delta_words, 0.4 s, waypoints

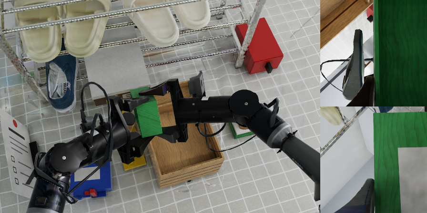R -24 730 345, -91 38 14, 18 69 -70, 87. L -32 693 313, 68 42 60, -17 -71 69, 76. Camera 997, 0 90 44, 100 0 0

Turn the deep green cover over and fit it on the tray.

R left 1 up 5 away 2 tipaway 1 cw 1 close 26 L up 1 near 1 tipaway 0 close 11
